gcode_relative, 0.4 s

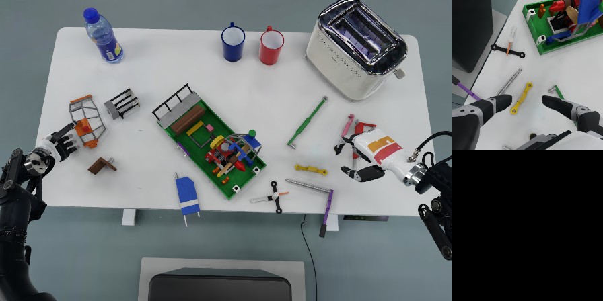R 411 -273 224, -3 55 -84, 90 38 22, 31, tips -8 105 205, -9 159 208, -16 119 145, -37 123 145, -55 128 144. L 537 440 60, 79 -59 -18, 16 48 -86, 6, tips -16 130 182, -10 166 180, 1 134 131, 21 141 129, 39 150 128. Camera 182 -12 1023, 29 1 -96, 4 -100 0

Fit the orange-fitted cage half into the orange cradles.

T1 G91 G1 X0.0 Y0.0 Z0.0 A0.0 B0.0 C0.0 S36.6
T2 G91 G1 X0.5 Y0.2 Z24.1 A0.0 B0.0 C0.0 S0.0
